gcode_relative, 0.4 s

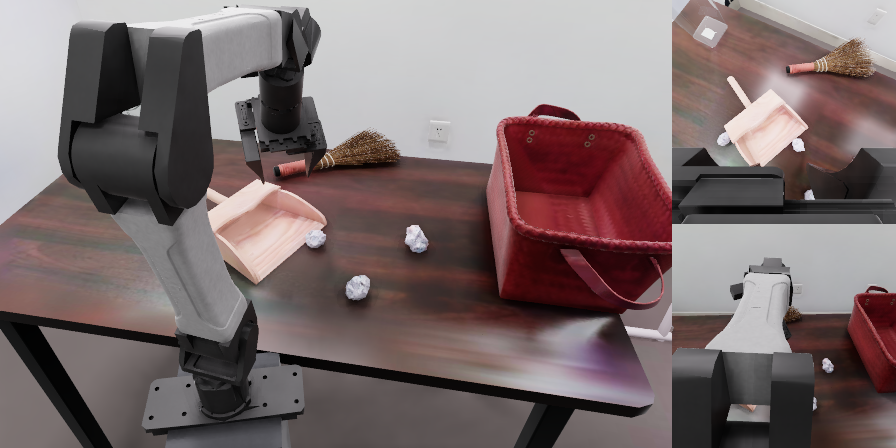R 282 -98 165, 49 6 -87, 14 -99 1, 70. Camera -345 -101 550, 78 -10 -62, -12 -99 0

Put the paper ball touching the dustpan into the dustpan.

G91 G1 X2.9 Y-21.7 Z-65.1 A-0.2 B3.5 C2.5 S68.9
